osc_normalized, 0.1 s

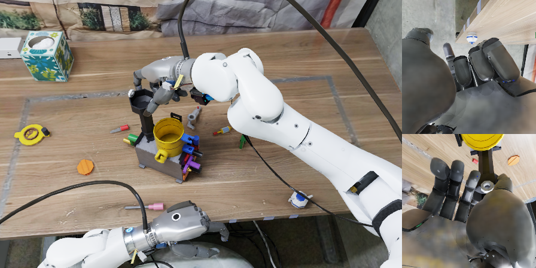R 520 84 260, -17 69 -71, 97 25 1, 55, tips -68 131 239, -67 203 238, -92 134 186, -105 129 163, -107 127 139. L 236 -73 65, -7 -63 -77, 70 -58 41, 22, tips -70 145 218, -69 178 219, -36 153 135, -15 153 131, 1 157 123. Camera 23 -17 876, 55 -3 -84, -5 -100 0

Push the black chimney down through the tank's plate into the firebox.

[-0.001, -0.002, -0.018, 0.000, 0.000, 0.000, 0.78, 0.000, 0.000, 0.000, 0.000, 0.000, 0.000, 0.000, 0.000, 0.000, 0.000, 0.000, 0.000, 0.000, 0.000, 0.000, 0.000, 0.000, 0.000, 0.000, 0.000, 0.000, 0.51, 0.000, 0.000, 0.000, 0.000, 0.000, 0.000, 0.000, 0.000, 0.000, 0.000, 0.000, 0.000, 0.000, 0.000, 0.000]
